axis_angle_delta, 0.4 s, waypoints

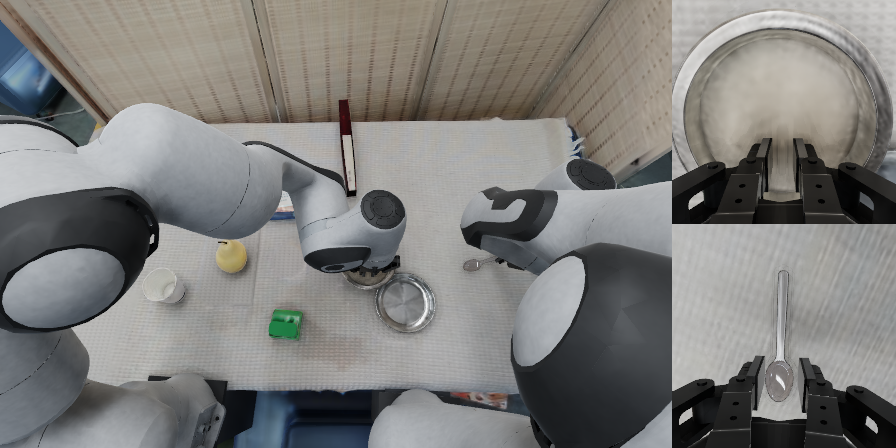R 366 -422 83, 0 0 -100, -93 -36 0, 25. L 318 -132 34, -1 0 -100, 5 -100 0, 15. Camera 77 -85 859, 40 4 -92, 6 -100 -2

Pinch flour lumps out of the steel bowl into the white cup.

right position: 0.0 0.0 0.0; rotation: -0.76 0.44 0.48 0.1; gripper: 2.5
left position: -0.9 0.1 0.1; rotation: -0.25 -0.94 0.21 0.3; gripper: 1.5
